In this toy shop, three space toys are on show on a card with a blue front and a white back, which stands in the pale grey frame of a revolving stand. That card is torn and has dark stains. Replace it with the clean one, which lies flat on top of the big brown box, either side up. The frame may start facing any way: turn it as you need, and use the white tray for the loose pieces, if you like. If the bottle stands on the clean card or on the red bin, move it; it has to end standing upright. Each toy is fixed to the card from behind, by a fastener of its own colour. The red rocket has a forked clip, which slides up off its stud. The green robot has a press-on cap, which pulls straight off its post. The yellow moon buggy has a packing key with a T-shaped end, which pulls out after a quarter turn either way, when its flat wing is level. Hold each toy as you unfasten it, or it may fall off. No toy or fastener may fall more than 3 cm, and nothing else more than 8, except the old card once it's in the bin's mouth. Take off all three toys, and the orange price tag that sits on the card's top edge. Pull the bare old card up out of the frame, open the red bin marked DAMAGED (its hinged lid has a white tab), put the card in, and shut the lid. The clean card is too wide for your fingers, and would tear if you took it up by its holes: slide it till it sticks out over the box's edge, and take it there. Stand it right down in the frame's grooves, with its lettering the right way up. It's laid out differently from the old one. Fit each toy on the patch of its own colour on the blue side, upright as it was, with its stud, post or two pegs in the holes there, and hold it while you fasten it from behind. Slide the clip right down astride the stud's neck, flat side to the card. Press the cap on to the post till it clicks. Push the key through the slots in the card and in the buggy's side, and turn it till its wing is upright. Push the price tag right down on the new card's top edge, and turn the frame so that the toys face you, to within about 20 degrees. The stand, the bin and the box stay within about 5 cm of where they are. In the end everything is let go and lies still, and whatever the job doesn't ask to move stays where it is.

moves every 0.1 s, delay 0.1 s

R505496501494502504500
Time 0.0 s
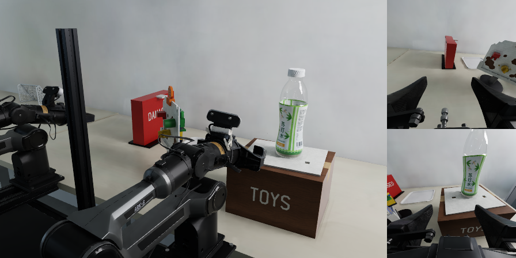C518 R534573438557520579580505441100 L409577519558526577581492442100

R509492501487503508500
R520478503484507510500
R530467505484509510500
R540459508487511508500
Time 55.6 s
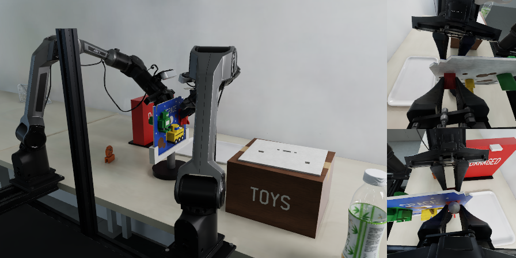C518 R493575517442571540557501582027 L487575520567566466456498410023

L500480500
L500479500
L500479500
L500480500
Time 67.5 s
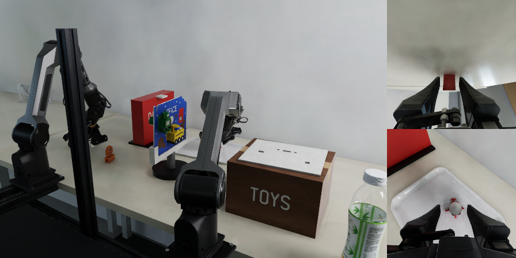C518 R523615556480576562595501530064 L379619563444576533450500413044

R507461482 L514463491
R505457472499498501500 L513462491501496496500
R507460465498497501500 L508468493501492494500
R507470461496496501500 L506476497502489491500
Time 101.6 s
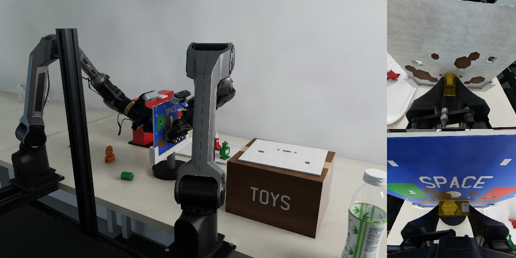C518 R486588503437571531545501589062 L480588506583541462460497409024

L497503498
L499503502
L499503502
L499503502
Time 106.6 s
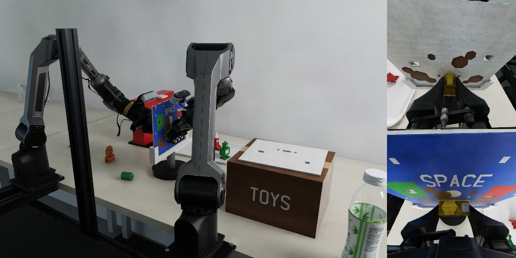C518 R486588503437571532545501589062 L480588505583540460457499410024

L499497502
L499497501
L499497501
L499498502
L499498502
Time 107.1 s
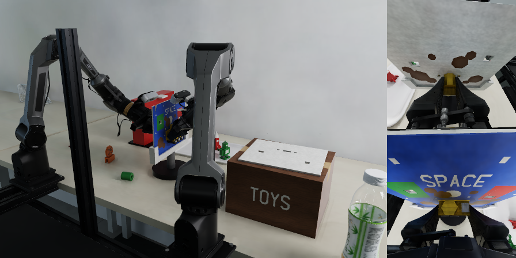C518 R486588503437571532545501589062 L480588505582540460457498410024

L499498502
L499498502
L499498502
L499498502
L498499502
L497499501
L497498501
L496499501
L496499501
L496499502
L496499503
L496499503
L495499503
L494499503
L492499504
L491499504
L500500500
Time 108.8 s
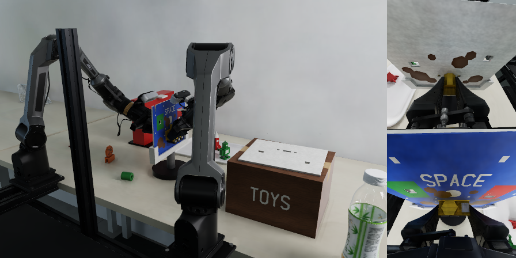C518 R486588503437571532545501589062 L480588505582541460457499410024

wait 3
L499499500
L500497499
L500498500
L500498501
L501498501
L501498502
L501498502
L501498502
L501498502
L501498502
L501498501
L500498501
hold
hold
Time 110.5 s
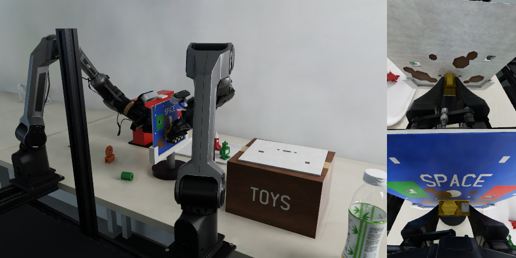C518 R485588503437571532545501589062 L480588506582541461457499410024

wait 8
L499499498
L499499498
L499499498
L499499498
L498499499
L498499499
L497500499
L498500499
L498500500
hold
L498499500
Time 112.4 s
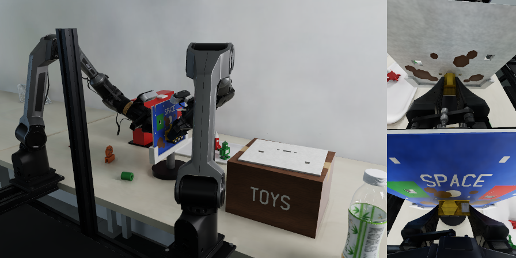C518 R485588503437571532545501589062 L479588507582541461458499409024

L498499499
L498499499
L498499499
L497499499
L497499500
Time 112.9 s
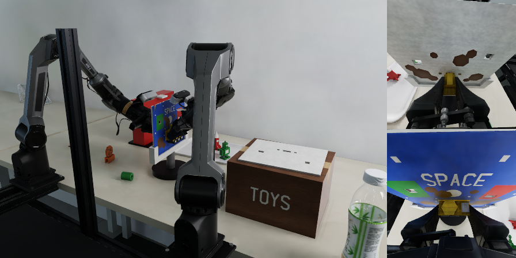C518 R485588503437571531545501589062 L478588507582541461458499409024

L497499501
L497499501
L497499501
L496499501
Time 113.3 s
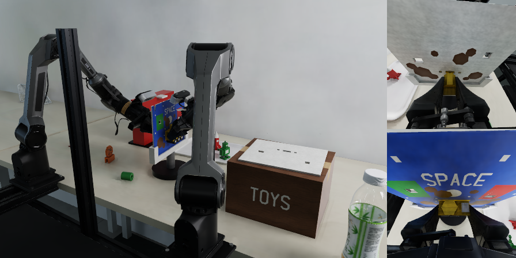C518 R485588503437571531545501589062 L477588507582541461458498409024

L494499502
L493499501
L492499501
L493499500
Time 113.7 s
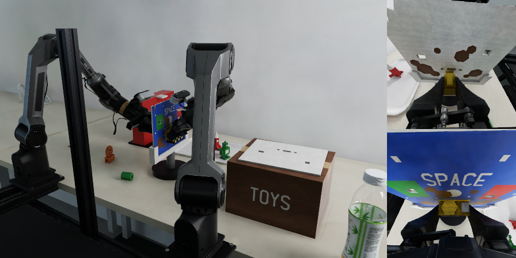C518 R485588503437571531545501589062 L476588509583541462459498409024

L495499499
L498499497
L499498497
L500498497
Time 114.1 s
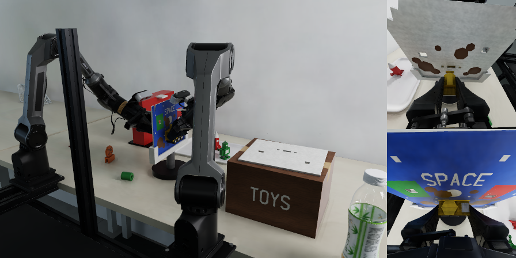C518 R485588503437571531545501589062 L474588509583541462459498409024

L500498497
L500499497
hold
hold
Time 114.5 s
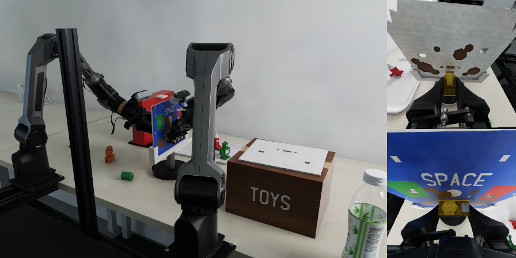C518 R485588503437571531545501589062 L474588509583541461458498409025

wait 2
R504500498 L497500502
R508499496 L493500504
R511500494 L493510515500498500490
R511500493 L494520525501495500490
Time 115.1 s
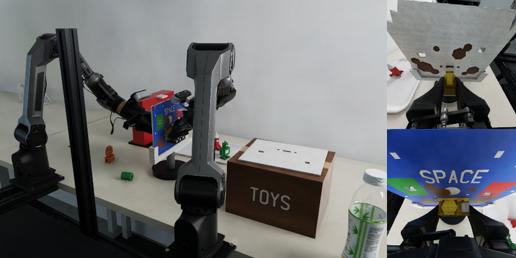C518 R487588503437571532546501589062 L473588509583540461458499409025

R510499492 L496527530501493500490
R507500491498502496500 L498531533500492500490
R505501490497505491500 L500532536500491500490
R505502491497507487500 L501533538500491500490
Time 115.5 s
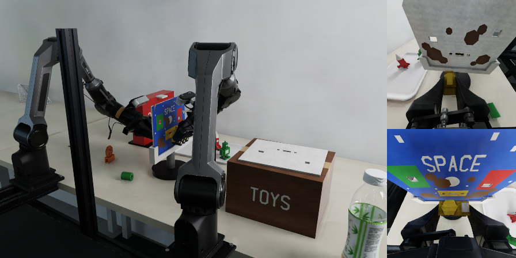C518 R490589500439572531547501588062 L471596517585541466463499407025

R504502496498506490500 L502523529501494500490
R505504493498507490500 L502525526501494501490
R506507488497508489500 L502531526501495501490
R508509484497510487500 L502538530501494501490
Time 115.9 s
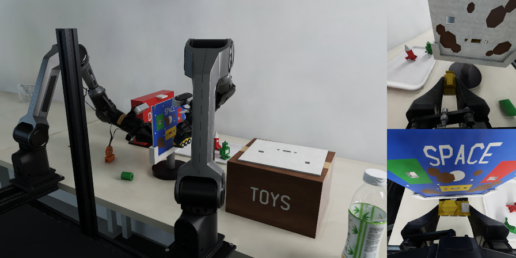C518 R492590497449580531552500585062 L471604525587540471468499405025

R510513477497512484500 L502543524501495501490
R513516472498514482500 L502545516501496501490
R511512479499511487500 L501534509501497501490
R510512479501510487500 L501519507
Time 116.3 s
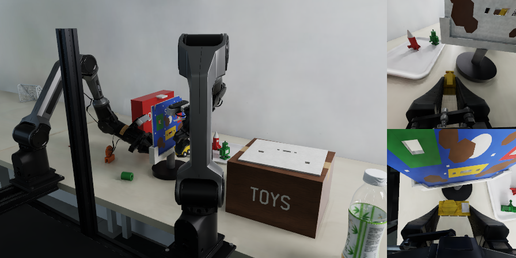C518 R494596488467589531561495579062 L471617530587541474472499404025

R508513475503509486500 L501508506
R508513474504509486500 L502505506
R504514472508507487500 L501505506
R500514471511505487500 L501505505
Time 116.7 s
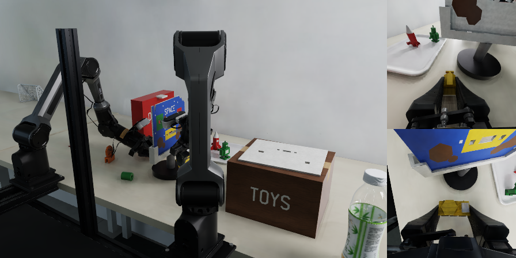C518 R497601478484593532567486573062 L471619531588541475473499404025

R498510479511503490500 L501504504
R492507484515501495500 L500503503
R485505486518499499500 L500502502
R476504490519498507500
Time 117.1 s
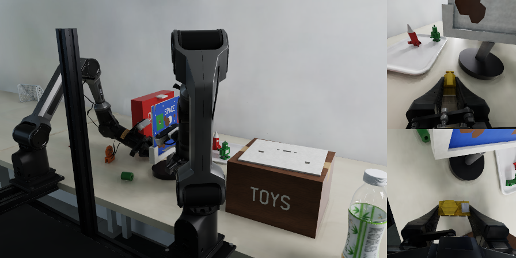C518 R497606469495592539567474570062 L471620531588541475473499404025

R470502495519497513500
R470498503515499518500
R477495506510500516500
R475496506507500519500
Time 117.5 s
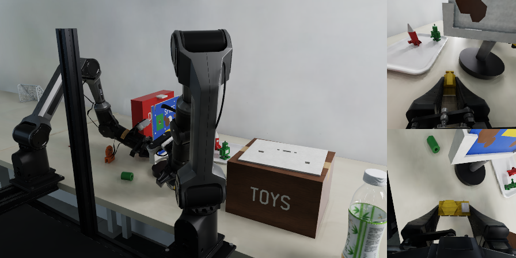C518 R489609465486582555570468564062 L471620532588542476473500404025

R478501504502502521500
R479504504499504525500
R482505503495506526500
R485506502493506525500
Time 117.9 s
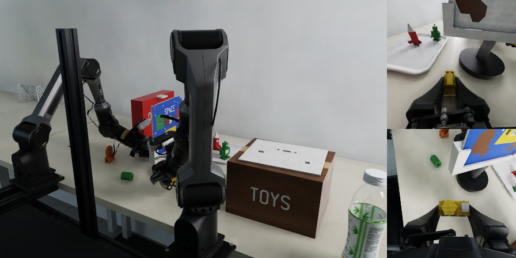C518 R484610467473577558578483560062 L471620532588542476473500404025

R489509500495504518500
R491509500498501511500
R493508501501499506500
R495507501501499504500
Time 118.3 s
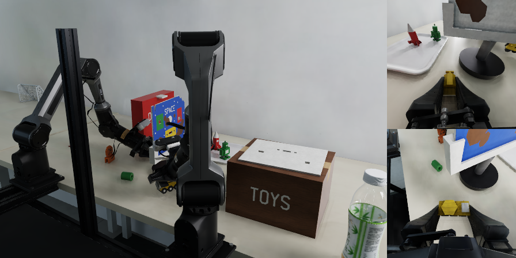C518 R482613467463575554583500556062 L471620532588542476473500404025

R496507501501500503500
R496506501501500503500
R496506501502500503500
R496504501502500503500
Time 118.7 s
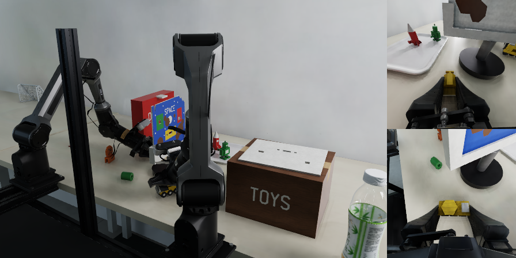C518 R482617467462575554583502556062 L471620532588542476473500404025

R496501501502500502500
R497501499
R498501498
R497501498
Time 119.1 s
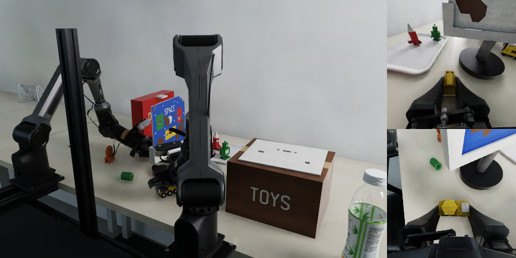C518 R482617468461574555583501556062 L471620532588542476473500404025

R497501498
R497501497
R498501498
R499501498
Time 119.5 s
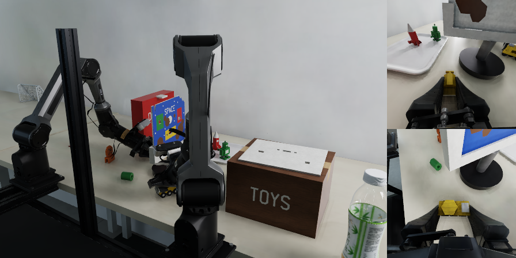C518 R481617468461573556583502556062 L471620532588542476473500404025

R500501498
hold
hold
R500501499499500500516 L500500500500501500516
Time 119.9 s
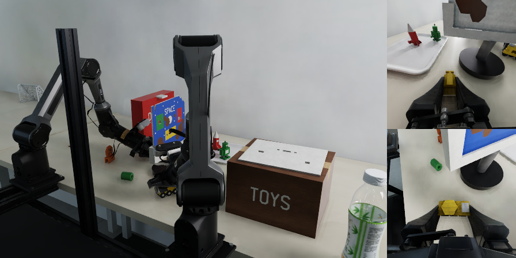C518 R481617468461573556583502556062 L471620532588542476473500404025

R500501499500500500516 L500500500500501500516
R500500500500499500509 L500500500500500500510
R500498502
R499497503 L499501498
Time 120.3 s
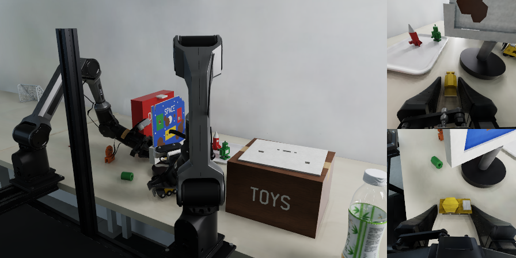C518 R481618466460574554583503556077 L472620532588541476474500404039

R500497504 L499501498
R501497504
R501497504
R505485498 L486487502
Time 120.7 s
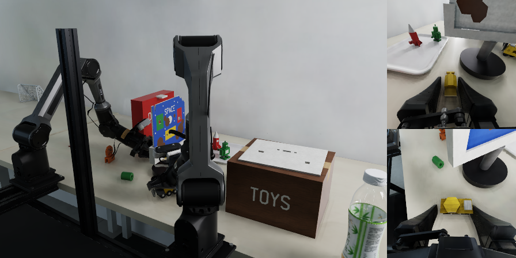C518 R481618466460574554582503557077 L472620532588541476474500404039

R509472491 L472473506
R510471487502500496500 L474473507506499505500
R510478485503499492500 L482478504512499509500
R511484486505498487500 L491485502517498513500
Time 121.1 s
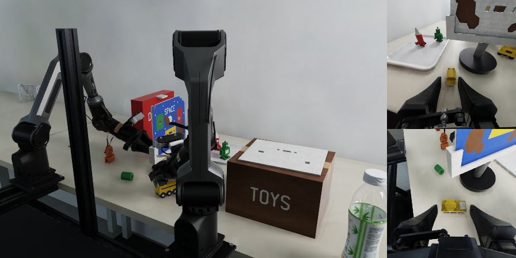C518 R483609465461572557582500557077 L464614535587545479475503403039

R512486488508498483500 L494490502519498514500
R515484490510499481500 L496490503520498514500
R519483491511500480500 L496490504520498513500
R526479492510504481500 L497488505521497513500
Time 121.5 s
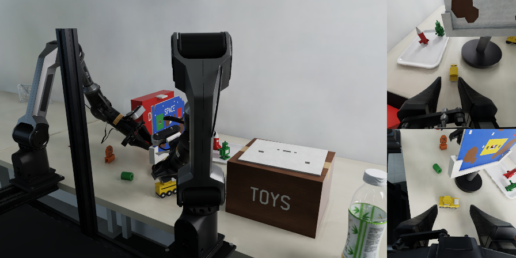C518 R487602463472571565579478558077 L462610536579560491475520405039

R531476492509507481500 L498487506521497512500
R524484492506506487500 L499490504515498508500
R526485493504508490500 L500491505513498507500
R529481494504511492500 L500489506514498507500
